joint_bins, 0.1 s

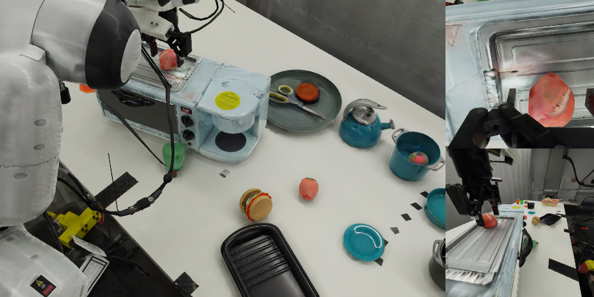R joints 14 29 19 -96 -11 122 23, 575 342 227, -2 0 -100, -26 97 1, 77. Camera 29 -393 982, 45 44 -78, 70 -72 0

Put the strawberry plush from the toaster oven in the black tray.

128 128 128 128 128 128 128 224
